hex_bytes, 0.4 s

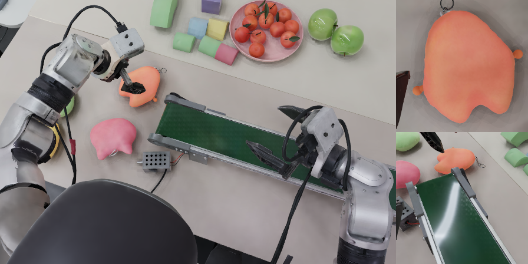R 118 517 199, -74 33 59, 65 9 76, 84. L -146 640 380, 41 87 27, 49 3 -87, 84. Camera 733, 0 94 35, 100 0 0

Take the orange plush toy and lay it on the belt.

8008008008008008000217867E799E7879A98A7007
